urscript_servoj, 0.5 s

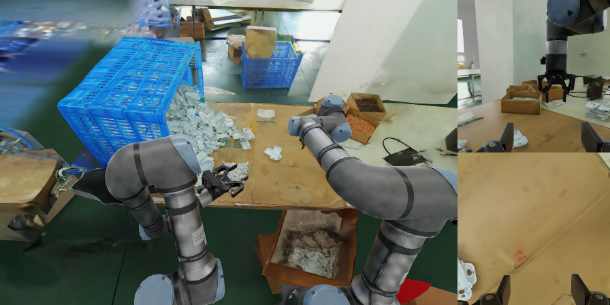R joints -86 -116 -86 -68 90 45, 657 -341 133, -1 1 -100, -67 -75 0, 64. L joints -70 -127 -144 91 20 0, 450 4 223, 64 -77 0, -77 -64 0, 71. Camera -61 47 982, 63 1 -78, 5 -100 2
servoj([-1.5055, -2.0328, -1.5072, -1.1805, 1.5768, 0.7881]) # right
rq_move(69) # right
servoj([-1.2178, -2.2126, -2.5158, 1.5803, 0.3416, -0.0030]) # left
rq_move(49) # left

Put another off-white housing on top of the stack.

servoj([-1.3024, -2.1363, -1.3420, -1.2452, 1.5838, 0.6621]) # right
rq_move(70) # right
rq_move(51) # left
